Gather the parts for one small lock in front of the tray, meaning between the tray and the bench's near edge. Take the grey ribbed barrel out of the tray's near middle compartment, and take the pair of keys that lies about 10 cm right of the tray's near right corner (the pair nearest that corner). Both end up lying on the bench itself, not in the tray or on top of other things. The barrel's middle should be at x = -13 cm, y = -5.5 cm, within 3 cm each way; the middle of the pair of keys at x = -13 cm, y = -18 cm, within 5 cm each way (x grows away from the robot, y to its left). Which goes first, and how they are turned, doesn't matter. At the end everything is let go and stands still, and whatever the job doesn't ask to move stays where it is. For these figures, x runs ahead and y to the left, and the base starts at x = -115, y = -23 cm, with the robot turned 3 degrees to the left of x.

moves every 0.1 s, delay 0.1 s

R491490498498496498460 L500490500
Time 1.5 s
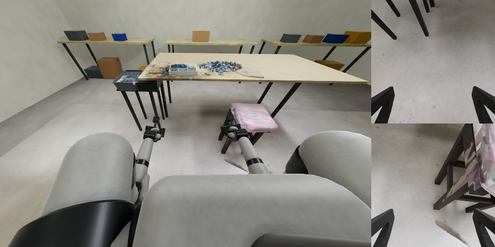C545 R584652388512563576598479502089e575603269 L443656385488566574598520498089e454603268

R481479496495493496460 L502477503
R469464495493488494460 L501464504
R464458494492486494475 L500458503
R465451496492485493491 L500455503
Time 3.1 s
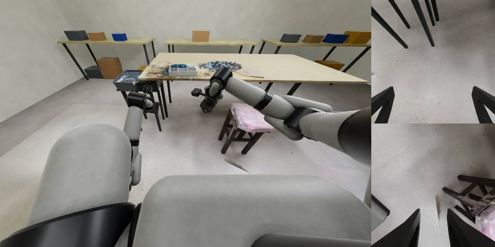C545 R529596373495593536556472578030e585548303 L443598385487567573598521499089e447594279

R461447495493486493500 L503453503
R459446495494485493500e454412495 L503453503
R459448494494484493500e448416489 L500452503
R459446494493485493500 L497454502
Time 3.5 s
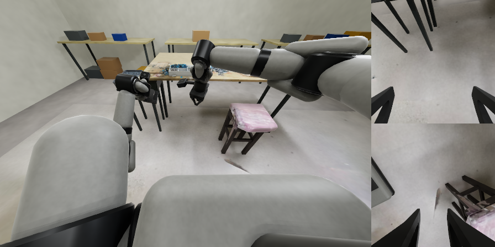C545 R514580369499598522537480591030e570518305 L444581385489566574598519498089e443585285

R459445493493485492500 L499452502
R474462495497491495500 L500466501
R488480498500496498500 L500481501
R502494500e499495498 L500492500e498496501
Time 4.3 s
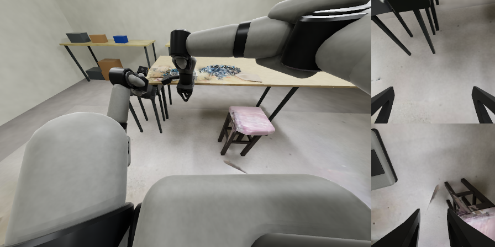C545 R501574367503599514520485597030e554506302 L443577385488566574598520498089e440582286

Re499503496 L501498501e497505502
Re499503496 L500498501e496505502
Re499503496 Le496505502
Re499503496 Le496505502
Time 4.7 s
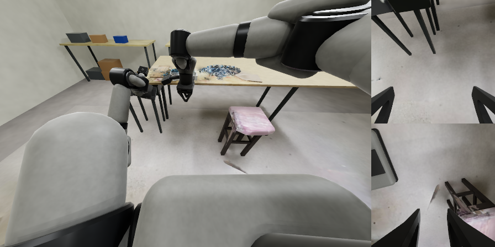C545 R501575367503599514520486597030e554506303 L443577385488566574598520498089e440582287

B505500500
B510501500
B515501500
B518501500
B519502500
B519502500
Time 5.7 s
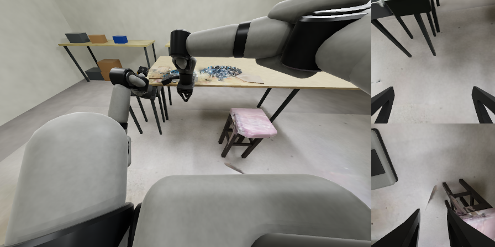C545 R501575367503599514520486597030e554506302 L443578385488566574598520498089e440582287

B519502500
B519502500
B519502500
B519502500
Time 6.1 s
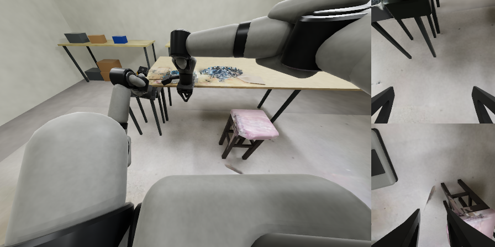C545 R501574367503599514520486597030e554506302 L443578385488566574598520498089e440582287

B519502500
B519502500
B519502500
B519502500
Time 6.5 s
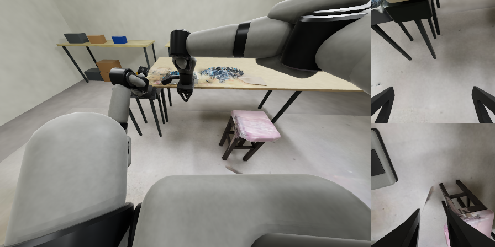C545 R501574367503599514520486597030e554506302 L443578385488566574598520498089e440582287

B520502500
B520502500
B520502500
B519502500
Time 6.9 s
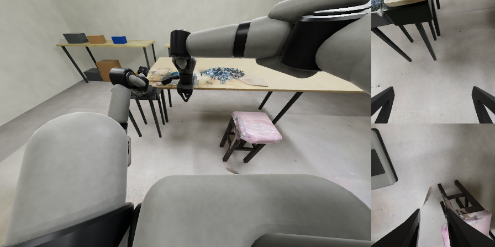C545 R501574367503599514520486597030e554506302 L443578385488566574598520498089e440582287

B519502500
B519502500
B519502500
B519502500
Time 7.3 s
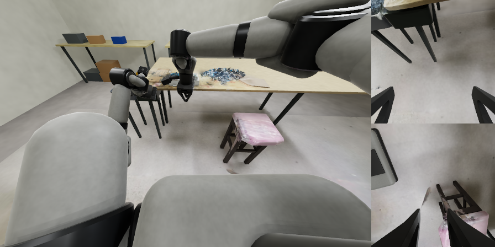C545 R501574367503599514520486597030e554506302 L443578385488566574598520498089e440582287

B519502500
B519502500
B519502500
B519503500
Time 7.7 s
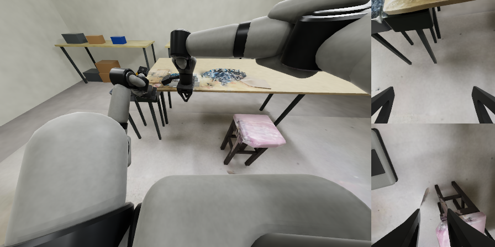C545 R501574367503599514520486597030e554506302 L443578385488566574598520498089e440582287

B519503500
B519502500
B519502500
B519502500
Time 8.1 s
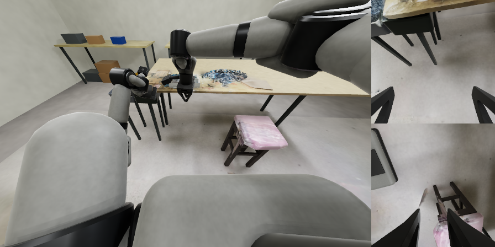C545 R501574367503599514520486597030e554506302 L443578385488566574598520498089e440582287

B519502500
B519502500
B519502500
B519502500
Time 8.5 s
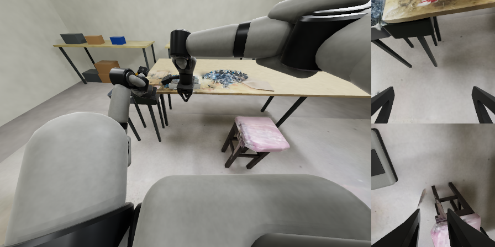C545 R501574367503599514520486597030e554506302 L443578385488566574598520498089e440582287

B519502500
B520502500
B520502500
B520502500
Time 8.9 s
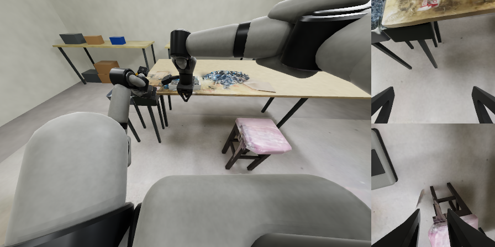C545 R501574367503599514520486597030e554506302 L443578385488566574598520498089e440582287

B519502500
B519502500
B519502500
B519502500
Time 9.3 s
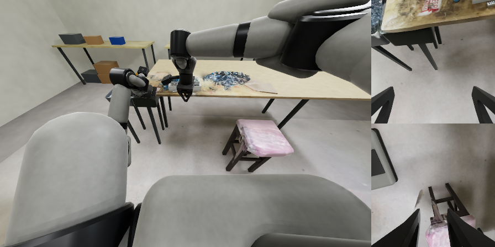C545 R501574367503599514520486597030e554506302 L443578385488566574598520498089e440582287

B519502500
B519502500
B519502500
B519502500
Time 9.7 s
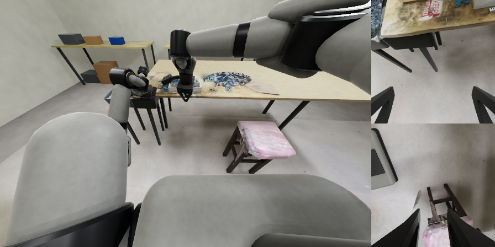C545 R501574367503599514520486597030e554506302 L443578385488566574598520498089e440582287

B519502500
B519503500
B519503500
B519502500
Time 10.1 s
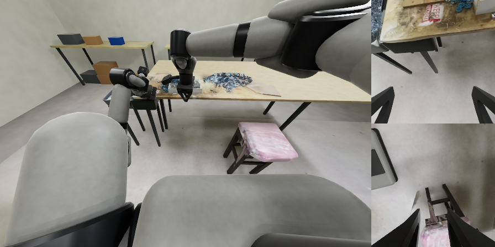C545 R501574367503599514520486597030e554506302 L443578385488566574598520498089e440582287

B519502500
B519502500
B519502500
B519502500
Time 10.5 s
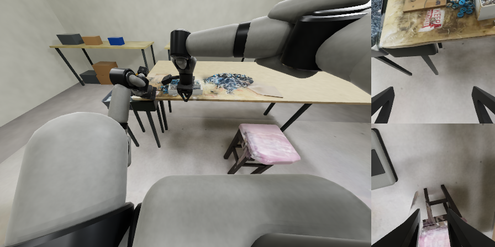C545 R501574367503599514520486597030e554506302 L443578385488566574598520498089e440582287

B519502500
B519502500
B519502500
B519502500
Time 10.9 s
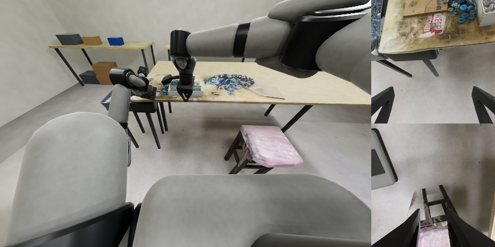C545 R501574367503599514520486597030e554506302 L443578385488566574598520498089e440582287

B520502500
B520502500
B520502500
B519502500
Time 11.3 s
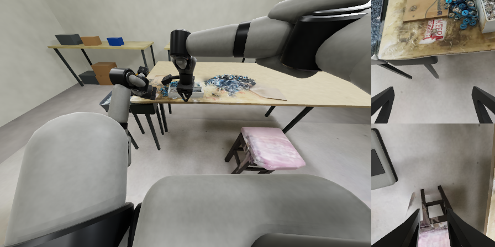C545 R501574367503599514520486597030e554506302 L443578385488566574598520498089e440582287

B519502500
B519502500
B519502500
B519502500
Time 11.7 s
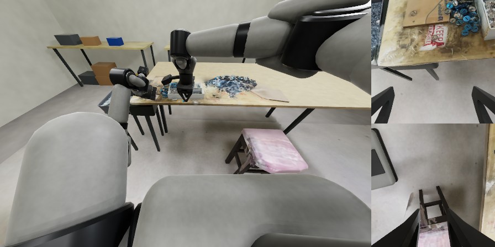C545 R501574367503599514520486597030e554506302 L443578385488566574598520498089e440582287

B519502500
B519502500
B519502500
B519503500
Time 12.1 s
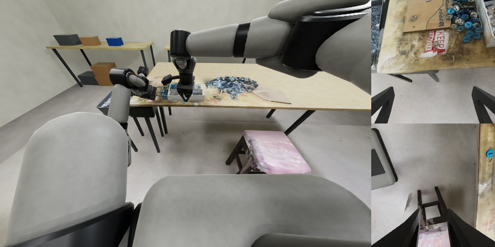C545 R501574367503599514520486597030e554506302 L443578385488566574598520498089e440582287

B519503500
B519502500
B519502500
B519502500
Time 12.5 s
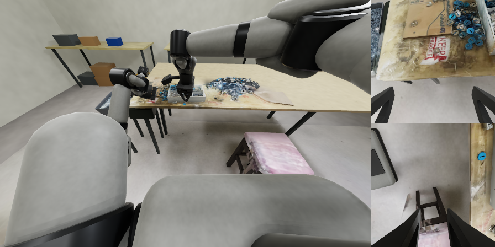C545 R501574367503599514520486597030e554506302 L443578385488566574598520498089e440582287

B519502500
B519502500
B519502500
B519502500
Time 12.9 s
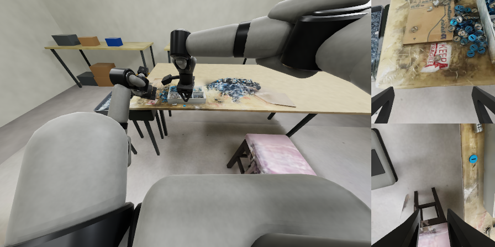C545 R501574367503599514520486597030e554506302 L443578385488566574598520498089e440582287

B519502500
B519502500
B519502500
B519502500
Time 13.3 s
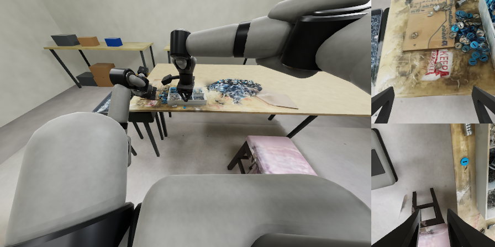C545 R501574367503599514520486597030e554506302 L443578385488566574598520498089e440582287

B520502500
B520502500
B520502500
B519502500
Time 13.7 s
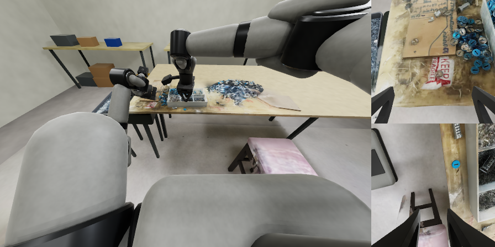C545 R501574367503599514520486597030e554506302 L443578385488566574598520498089e440582287

B519502500
B519502500
B519502500
B519502500
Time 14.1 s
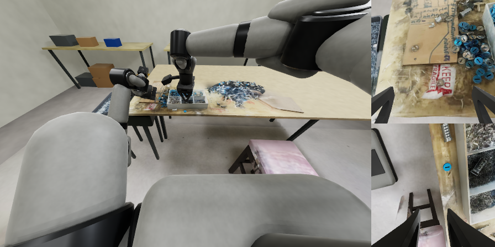C545 R501574367503599514520486597030e554506302 L443578385488566574598520498089e440582287

B519502500
B519502500
B519503500
B519503500
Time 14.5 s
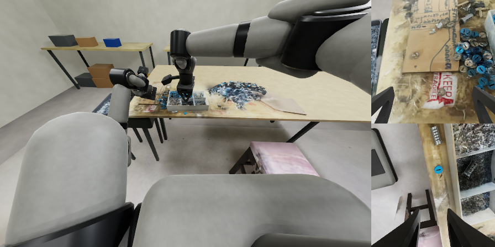C545 R501574367503599514520486597030e554506302 L443578385488566574598520498089e440582287

B519502500
B519502500
B519502500
B519502500
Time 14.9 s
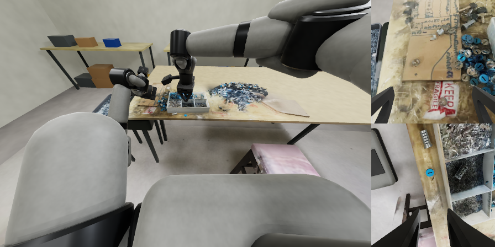C545 R501574367503599514520486597030e554506302 L443578385488566574598520498089e440582287

B519502500
B519502500
B519502500
B519502500
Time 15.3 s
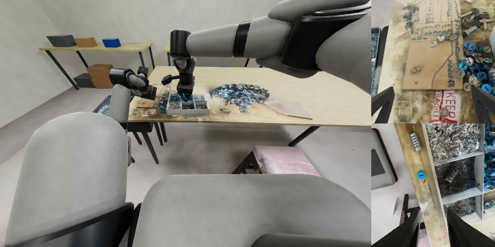C545 R501574367503599514520486597030e554506302 L443578385488566574598520498089e440582287

B519502500
B519502500
B519502500
B519502500
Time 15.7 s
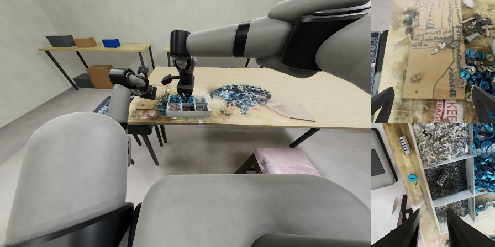C545 R501574367503599514520486597030e554506302 L443578385488566574598520498089e440582287

B519502500
B514502501
B510502500
B505501500
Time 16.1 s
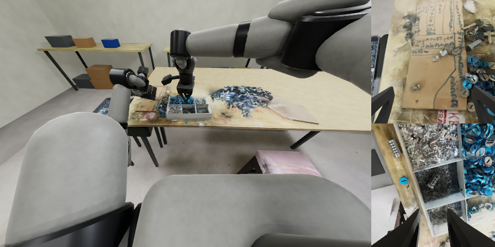C545 R501574367503599514520486597030e554506302 L443578385488566574598520498089e440582286

hold
hold
hold
R501504500499504501500
R502508501498508502500
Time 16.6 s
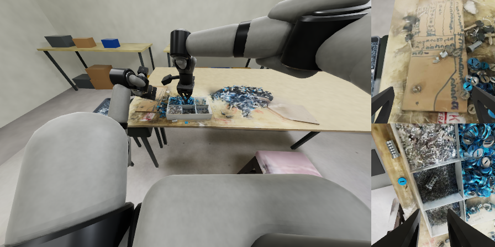C545 R502575367503599514520486597030e554507303 L443578385488566574598520498089e440582287

R503513503496513503500
R502516502495515503500
R501517501494516503500
R501518501494516504500e487512505
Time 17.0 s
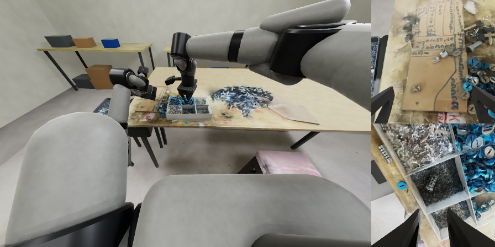C545 R503579368502600508538492592030e552511305 L443578385488566574598520498089e440582287

R501518502494516504500e486510504
R502516502495516503500
R501515501495515503500
R500515500495512502500
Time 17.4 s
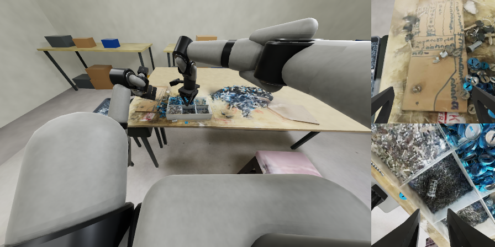C545 R504585370497600501558500582030e548515307 L443578385488566574598520498089e440582287

R501513500496510501500e486502499
R499507499498505501500e488496496
R500504501499504501500
R500502504499506501500
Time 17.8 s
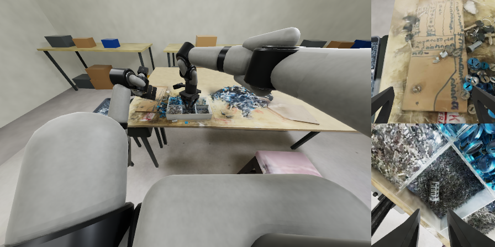C545 R505590369495600495568507573030e544518307 L443578385488566574598520498089e440582287

R501506503498508501500
R500509500498508501500
R500508499498505501500e486498496
R500504499e488496495
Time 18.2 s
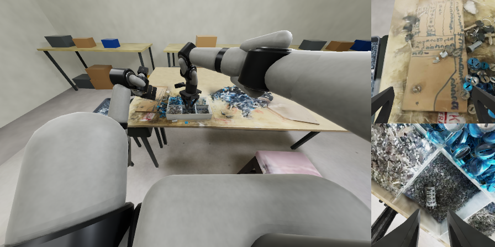C545 R505591370493600494574509566030e541519307 L443578385488566574598520498089e440582287

R497498501
R496496501
R497499500
R498499501
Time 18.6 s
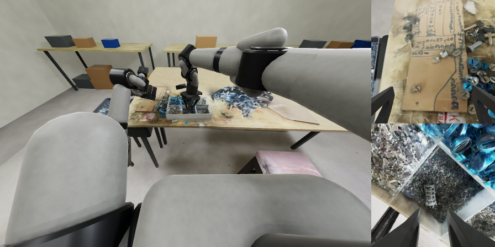C545 R506592370493599493575510565030e539518306 L443578385488566574598520498089e440582287

hold
hold
hold
hold
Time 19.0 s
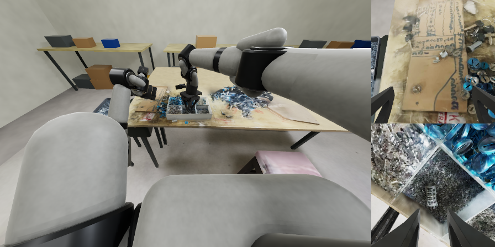C545 R505592370492599493575510565030e539518306 L443578385488566574598520498089e440582287

R499507500
R499512499
R499511498
R500511498e494503498
R500511499e493502498
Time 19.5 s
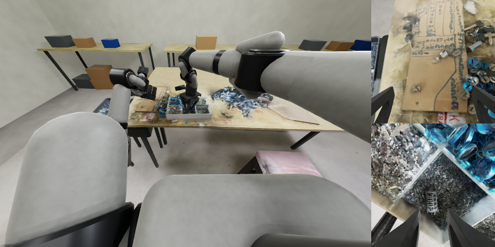C545 R505595370492600494575510566030e538519307 L443578385488566574598520498089e440582287

R499510498499499500500
R499508499
R500509499
R501511498
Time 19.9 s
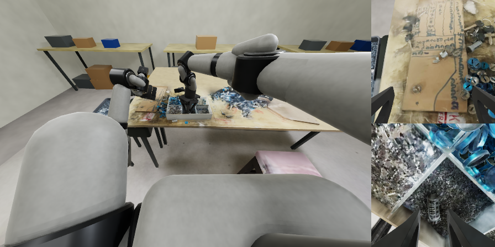C545 R504597370492599494574510567030e537520306 L443578385488566574598520498089e440582287

R502510499
R503507499e495501498
R503504499e495499497
R502501499
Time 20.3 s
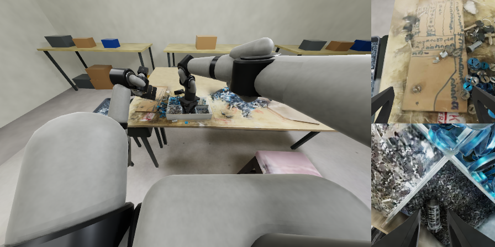C545 R504600370493600494574509567030e536521306 L443578385488566574598520498089e440582287

R502501499
R502502499
R502502499
R502501500
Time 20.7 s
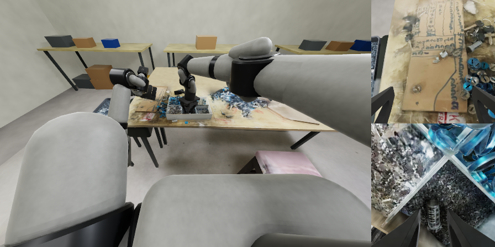C545 R504600370493600494574510567030e535521306 L443578385488566574598520498089e440582287

R502501500
hold
hold
R501501499500500500495
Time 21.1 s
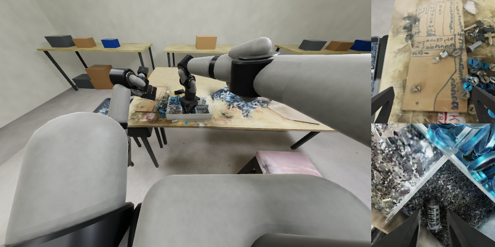C545 R504600369492599493574510567030e535521306 L443578385488566574598520498089e440582287

R501501499500500500495
R500501500500500500490
R499501499500499500490
R499500499500500500490
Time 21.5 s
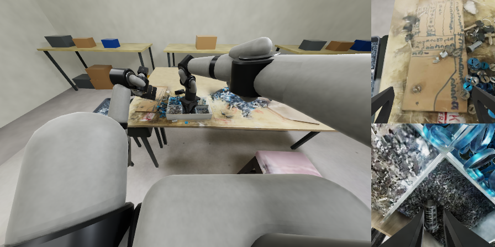C545 R505600370493600494574509566019e535521306 L443578385488566574598520498089e440582287

R498500499500500501492
R498500499500500500493
R498500499500499500493
R500500501500500500495
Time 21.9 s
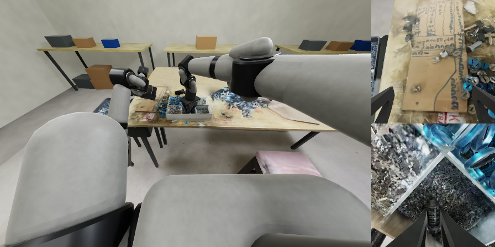C545 R504600370493600494574510566014e536521306 L443578385488566574598520498089e440582287

R499500500500500500505
R499491500
R500482501
R502469503
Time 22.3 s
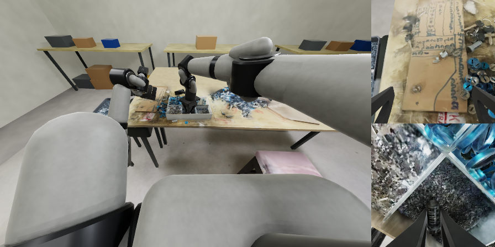C545 R504600369492599493574510567014e535520306 L443578385488566574598520498089e440582287

R505459505
R503471504
R503486503
R503496501
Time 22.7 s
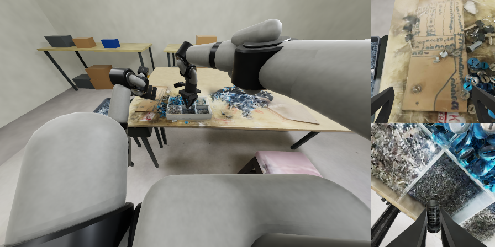C545 R504589370492600494573510567014e534515304 L443578385488566574598520498089e440582287

R503496501
R502496501
R502496501
R502497501
R501498501
